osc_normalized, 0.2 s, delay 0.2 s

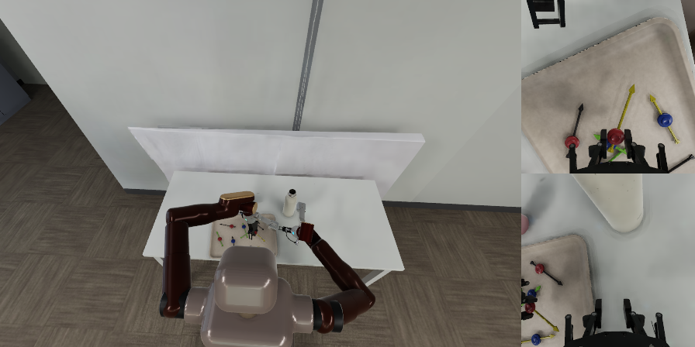R 436 -154 82, 45 23 -86, -3 -96 -28, 29. L 426 24 47, -5 -13 -99, -95 31 1, 24. Camera -118 -35 1232, 63 4 -77, 7 -100 1

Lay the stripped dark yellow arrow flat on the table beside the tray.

[0.008, 0.135, 0.014, 0.103, 0.048, -0.197, 0.16, 0.009, 0.071, 0.006, 0.009, -0.003, 0.230, 0.72]
